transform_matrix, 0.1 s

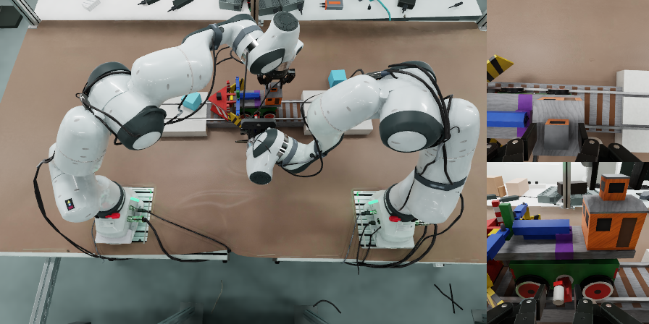R 337 -14 121, 87 2 -49, 2 -100 0, 36. L 425 -78 230, 14 1 -99, 5 -100 0, 50. Camera -248 14 1157, 36 2 -93, 1 -100 -2
right matrix: 0.488 0.021 0.872 0.337 0.011 -1.000 0.019 -0.014 0.873 0.000 -0.488 0.121; gripper: 0.036
left matrix: 0.989 0.050 0.138 0.425 0.050 -0.999 0.006 -0.078 0.139 0.001 -0.990 0.230; gripper: 0.050

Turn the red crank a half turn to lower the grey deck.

right matrix: 0.499 0.022 0.867 0.340 0.010 -1.000 0.019 -0.011 0.867 -0.001 -0.499 0.114
left matrix: 0.990 0.045 0.136 0.424 0.045 -0.999 0.005 -0.077 0.136 0.001 -0.991 0.231
